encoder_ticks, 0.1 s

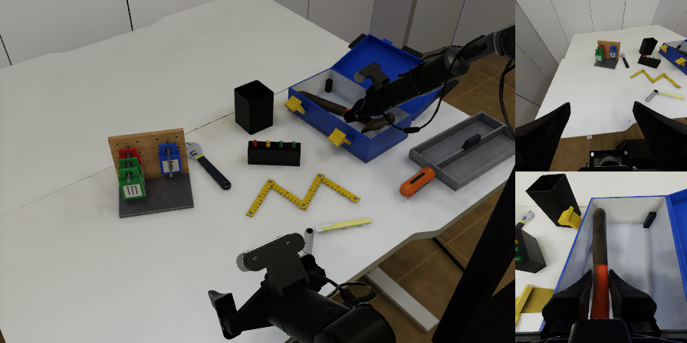R joints 1 115 -60 -85 -16 79, 470 -232 60, 64 30 -71, 28 -95 -14, 24. L joints 0 -1 -28 1 65 3, 102 313 228, 85 2 -53, -1 -100 -7, 100. Camera -230 524 803, 61 -41 -68, -56 -83 0
2059,3358,1363,1079,1871,2950,24,2046,2031,1732,2065,2782,2086,100

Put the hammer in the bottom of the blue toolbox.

2066,3389,1362,1133,1895,2888,0,2046,2031,1732,2065,2782,2086,100
